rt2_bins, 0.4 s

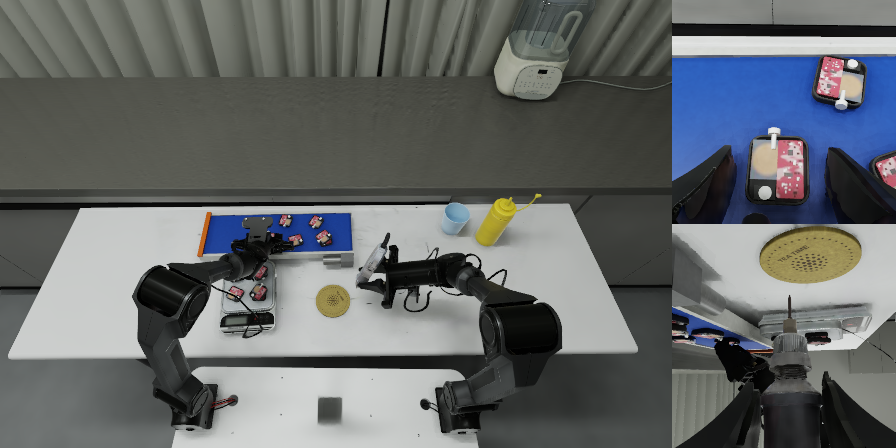R 264 -86 128, 16 84 -51, -98 18 0, 33. L 420 179 63, 73 1 -68, -1 -100 -2, 51. Camera -133 -25 933, 57 1 -82, 1 -100 0

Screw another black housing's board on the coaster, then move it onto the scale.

0 128 128 128 128 128 128 234 128 128 121 130 131 128 129
